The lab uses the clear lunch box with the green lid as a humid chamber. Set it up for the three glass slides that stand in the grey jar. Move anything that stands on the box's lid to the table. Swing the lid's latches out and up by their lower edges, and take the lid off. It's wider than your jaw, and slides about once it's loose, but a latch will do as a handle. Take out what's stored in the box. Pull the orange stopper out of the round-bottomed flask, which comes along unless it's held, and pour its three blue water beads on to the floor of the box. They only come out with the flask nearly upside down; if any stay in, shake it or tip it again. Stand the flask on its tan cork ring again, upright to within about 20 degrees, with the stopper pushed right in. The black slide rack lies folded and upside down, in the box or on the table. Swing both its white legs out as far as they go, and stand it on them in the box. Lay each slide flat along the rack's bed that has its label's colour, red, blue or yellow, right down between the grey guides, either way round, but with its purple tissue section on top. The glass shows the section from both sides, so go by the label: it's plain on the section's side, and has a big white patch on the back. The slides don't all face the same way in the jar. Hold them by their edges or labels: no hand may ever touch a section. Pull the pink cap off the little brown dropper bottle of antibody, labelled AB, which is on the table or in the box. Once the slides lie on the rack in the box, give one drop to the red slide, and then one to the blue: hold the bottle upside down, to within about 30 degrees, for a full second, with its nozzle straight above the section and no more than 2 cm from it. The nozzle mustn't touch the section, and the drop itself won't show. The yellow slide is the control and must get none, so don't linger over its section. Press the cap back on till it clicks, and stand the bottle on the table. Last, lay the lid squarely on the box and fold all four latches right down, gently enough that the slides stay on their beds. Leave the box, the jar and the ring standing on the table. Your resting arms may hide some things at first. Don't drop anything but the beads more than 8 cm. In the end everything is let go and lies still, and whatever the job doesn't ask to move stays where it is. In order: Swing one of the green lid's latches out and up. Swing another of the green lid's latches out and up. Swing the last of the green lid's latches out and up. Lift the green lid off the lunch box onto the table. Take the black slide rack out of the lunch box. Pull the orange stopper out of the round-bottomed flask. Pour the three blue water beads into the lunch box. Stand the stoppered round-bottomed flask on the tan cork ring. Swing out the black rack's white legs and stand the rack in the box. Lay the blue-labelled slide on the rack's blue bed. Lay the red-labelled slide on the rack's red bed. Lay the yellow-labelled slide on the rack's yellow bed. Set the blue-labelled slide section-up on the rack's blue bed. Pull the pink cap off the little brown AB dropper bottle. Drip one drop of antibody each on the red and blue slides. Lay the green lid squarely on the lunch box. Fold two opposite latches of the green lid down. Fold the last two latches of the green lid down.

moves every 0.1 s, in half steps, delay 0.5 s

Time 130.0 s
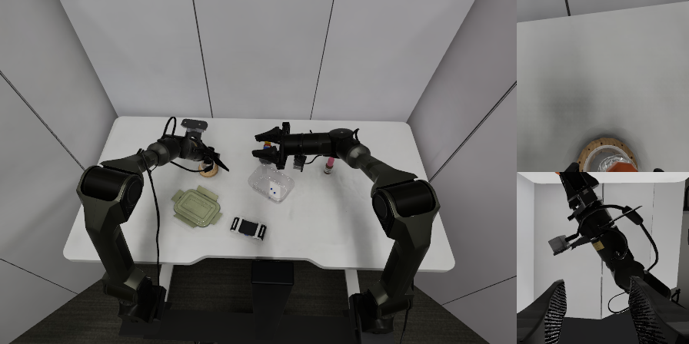C556 R497666384405526518483503402043 L457708408517583553597497475046

R519514483521492479500 L493464478500502498500
R529522476531490470500 L490450470
R537528476534488466500 L490448466
R541530482536488466500 L506464460492510502500
R545532484538488464500 L520478455490520509500
R547530486538488464500 L536504452489532513500
R549530487538488464500 L550520451489542515500
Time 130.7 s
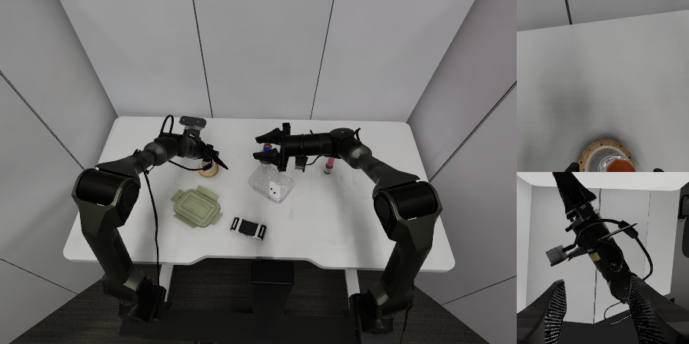C556 R498666382406530516487509401043 L457702407517582555597497474046

R550530489536486464500 L556530451491546514516
R552530489536486464500 L557534447491548514516
R554528491536486464500 L555540443489548515508
R556528491538484464500 L553544439487548515500
R558526493538484464500 L551546437487548515500
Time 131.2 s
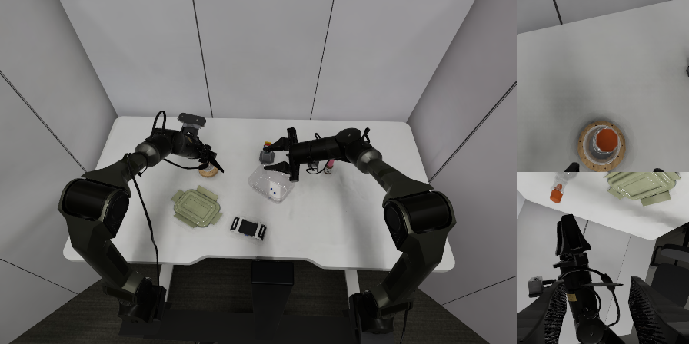C556 R505671375412546514502534406043 L458696400519585549593500464046

R560524495536484462500 L549548435487548515500
R560522497536482462500 L547548434487548513500
R562522499536482462500 L545546434487548513500
R564520499536482462500 L543544432489548513500
R564518499534482462500 L542542430489550513500
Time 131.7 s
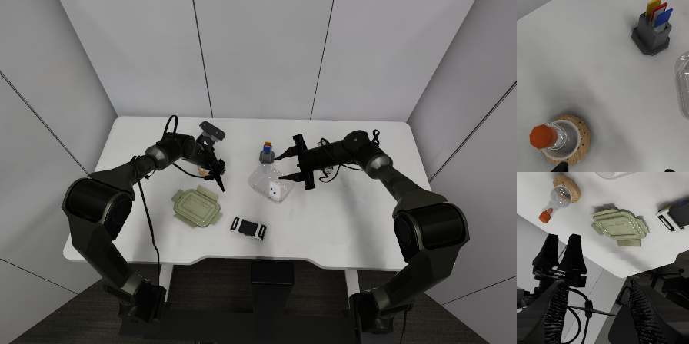C556 R515675371423561516524552418043 L469700391525588539576507435061

R566516501534480462500 L538542428489550511500
R566514501534480462500 L536542426487550511500
R566512503532478462500 L534540424486550509500
R566510503532478460500 L532540424486550509500
R568508503532478460500 L530538422488550509500
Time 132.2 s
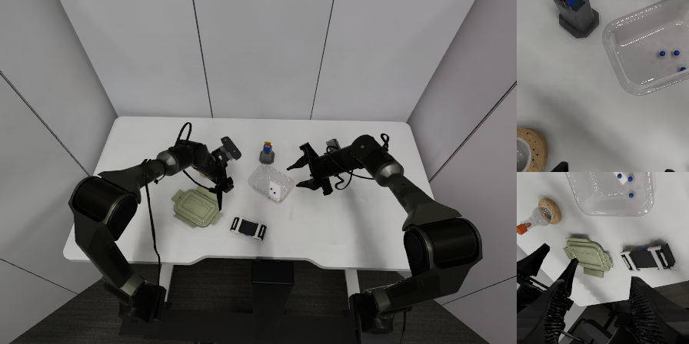C556 R526679367436574521548559435043 L477705379528592527550510414061

R568508505532478460500 L528538422488550509500
R568506505530478460500 L524536421488550509500
R568502505530478458500 L522534421486550507500
R568500505528478459500 L518532423486548507500
R568498507528476459500 L516530425486546505500
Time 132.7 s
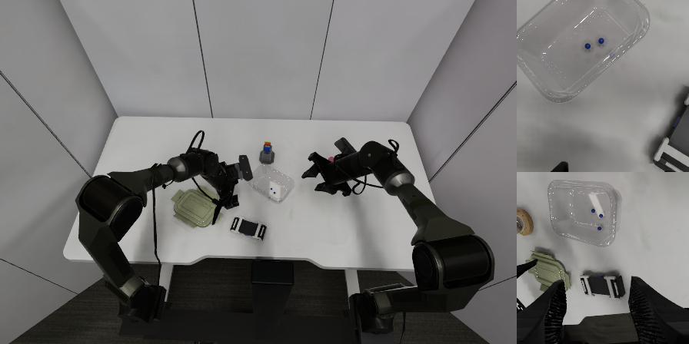C556 R537681365451583527571556456043 L484710367529595513517508402061

R568494507528476459500 L509526445488530505500
R566492507526476459500 L502520464490516503500
R549492510520484469500 L499516476492506502500
R543492510517486473500 L499516478492502502500
R540492508517486475500 L499516480492502502500
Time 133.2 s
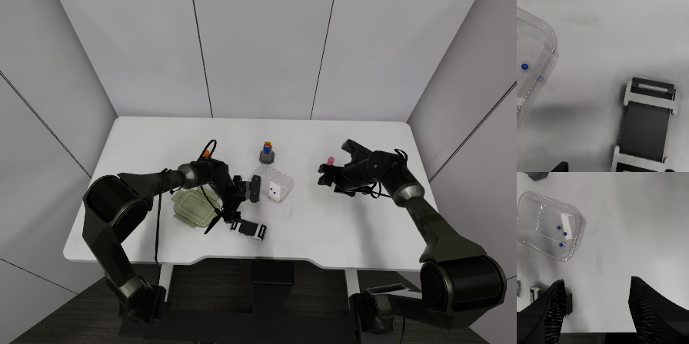C556 R550682363468588535589541478043 L489713355528596501483506402061

R540492508517486473500 L499514482492502502500
R535492510515488477500 L499512486494502502500
R529492511513490481500 L497508490
R527492511511492483500 L498504494
R527492511511492483500 L500502496
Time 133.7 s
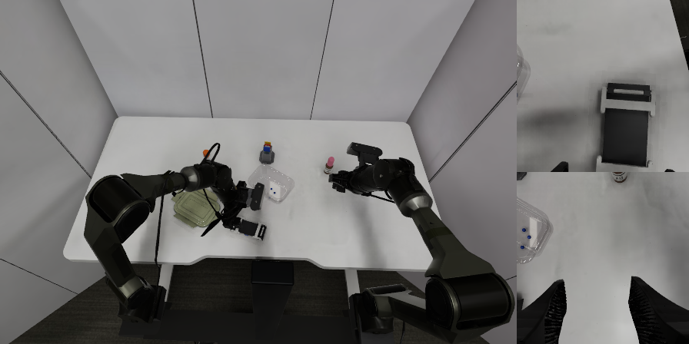C556 R559681362482589541597522495043 L489714351527596497474504403061

R527490511511492483500
R525490511511490483500
R521490511511492487500
R515494511510496491500
R511494513508498494500
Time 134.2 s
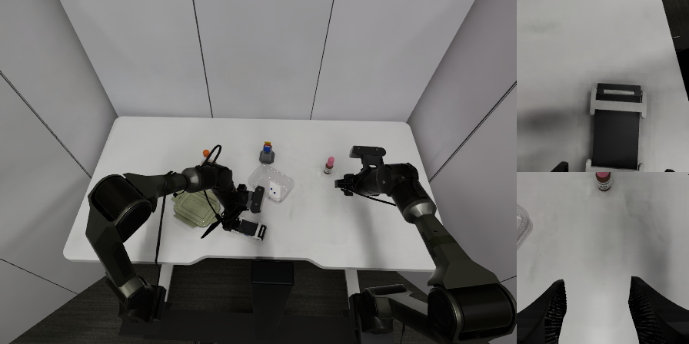C556 R564681361489589545599511503043 L489716349526596494474501404061

R509494514506498496500
R507494514506500498500
R505494514506500498500
R505494512
R504496508
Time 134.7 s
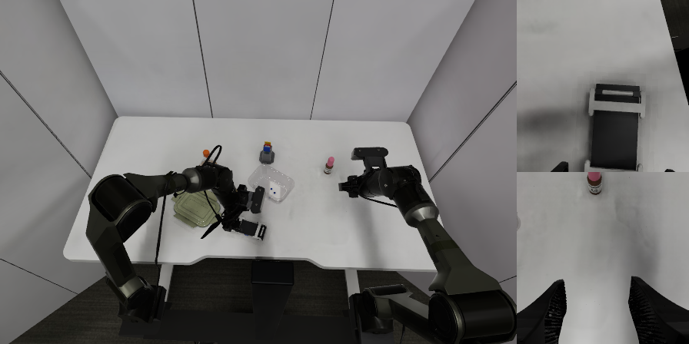C556 R567680360493588547600504507043 L489716349526596494473501404061

R502498506
hold
hold
hold
L504520500
